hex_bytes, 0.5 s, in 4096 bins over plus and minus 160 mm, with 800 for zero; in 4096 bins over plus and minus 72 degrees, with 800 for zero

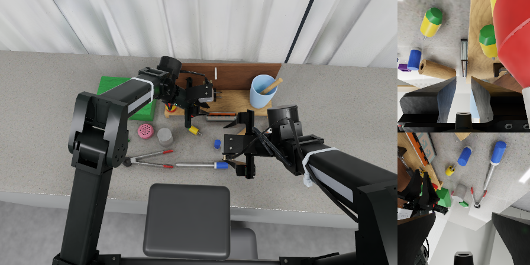R 68 652 229, -69 68 26, -4 33 -94, 84. L 12 736 375, 71 70 -2, 2 0 100, 23. Camera 814, -1 93 37, 100 2 0

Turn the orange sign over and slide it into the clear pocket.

8008008008008008000007FC80582A800800800C17
